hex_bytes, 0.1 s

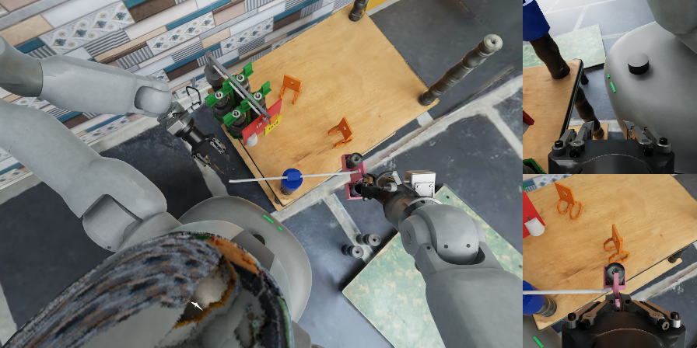R 255 690 148, -4 86 50, 100 0 7, 6. L -110 872 212, 58 66 -47, -76 24 -60, 39. Camera 1257, 0 98 21, 100 0 0

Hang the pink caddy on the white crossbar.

7F47E2809800800800FFF800800800800800800959
